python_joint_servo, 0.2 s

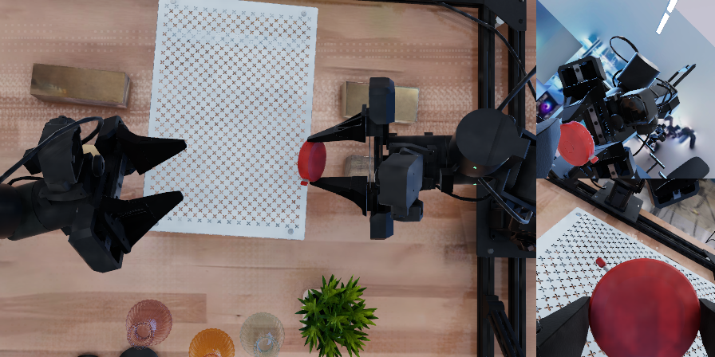R joints -18 60 29 12 -19 -34, 64 -111 214, -1 96 -29, 88 15 45, 51. L joints -4 80 28 67 -17 -43, 39 54 287, 27 -94 23, -71 -4 70, 78. Camera -4 1 846, 7 -8 -99, 3 -100 8
right.servo_j([-0.321, 1.041, 0.513, 0.211, -0.335, -0.602])
right.gripper.move(0.051)
left.servo_j([-0.064, 1.390, 0.483, 1.166, -0.298, -0.747])
left.gripper.move(0.078)

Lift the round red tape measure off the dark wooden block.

right.servo_j([-0.348, 1.263, 0.518, 0.721, -0.490, -0.655])
right.gripper.move(0.038)
left.gripper.move(0.080)
